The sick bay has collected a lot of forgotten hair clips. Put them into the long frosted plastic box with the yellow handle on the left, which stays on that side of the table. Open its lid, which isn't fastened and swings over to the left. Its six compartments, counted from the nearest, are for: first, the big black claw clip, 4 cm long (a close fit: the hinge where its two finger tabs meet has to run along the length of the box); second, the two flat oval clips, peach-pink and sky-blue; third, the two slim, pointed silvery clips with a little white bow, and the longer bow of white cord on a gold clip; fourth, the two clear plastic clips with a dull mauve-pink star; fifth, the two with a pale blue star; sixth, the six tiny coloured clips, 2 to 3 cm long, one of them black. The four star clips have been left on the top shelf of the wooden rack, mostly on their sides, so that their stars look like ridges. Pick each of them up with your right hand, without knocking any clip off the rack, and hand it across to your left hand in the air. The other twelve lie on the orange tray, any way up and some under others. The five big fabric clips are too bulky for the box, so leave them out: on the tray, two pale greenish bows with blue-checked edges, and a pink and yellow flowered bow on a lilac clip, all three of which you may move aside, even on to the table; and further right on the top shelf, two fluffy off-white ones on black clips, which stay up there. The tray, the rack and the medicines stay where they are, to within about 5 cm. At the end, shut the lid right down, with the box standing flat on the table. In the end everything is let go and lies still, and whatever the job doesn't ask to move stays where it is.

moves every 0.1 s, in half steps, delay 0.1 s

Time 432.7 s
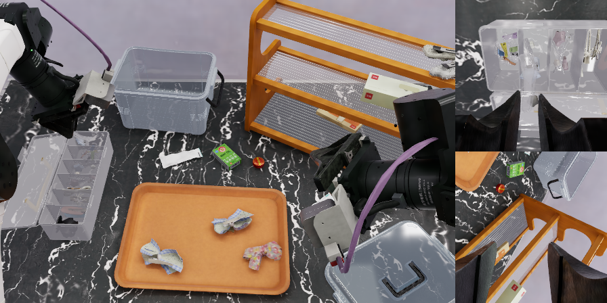C550 R533623346433560545455420540047 L426657396536593504498505400015

L504494498
L504494498
L504494498
L504494500
L504492500
L504492500
L504510498498500498500
L504526496
L503544492494500498500
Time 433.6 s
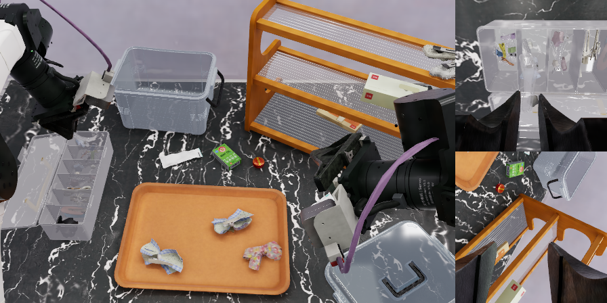C550 R533623346433560545455420540047 L426658395536593502498503400015

L504554494492500499500
L502550504
L501548510
L503544510
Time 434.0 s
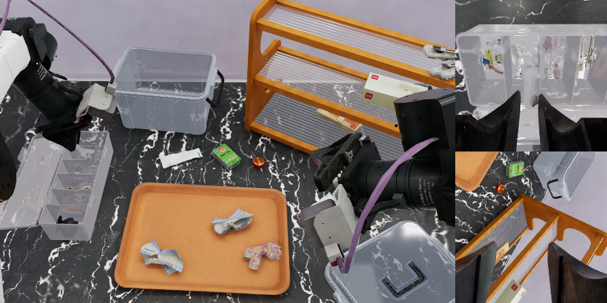C550 R533623346433560545455420540047 L426665393536593499498500400015

L503538512
L501526512
L503520508
L502518504496500498514
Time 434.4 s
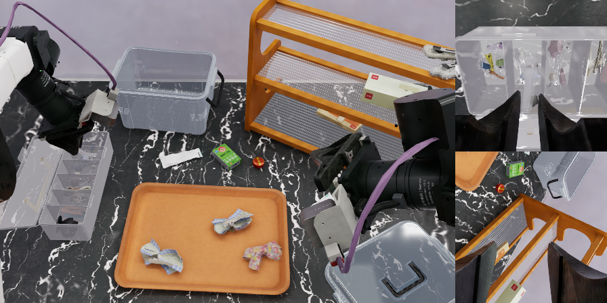C550 R533623346433560545455420540047 L426668394536593500498501400015

L502518502496500498505
L502518500
L502518502496500498495
L502518502
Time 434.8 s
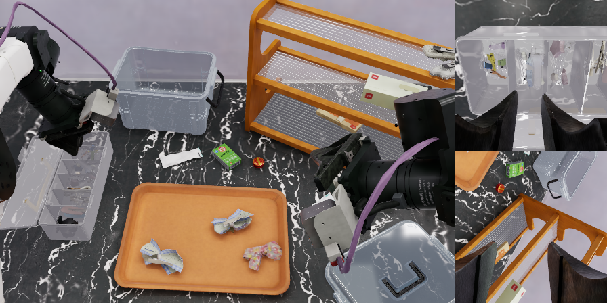C550 R533623346433560545455420540047 L426668394536593500498501400021

L502518502
L502514502
L502508504
hold
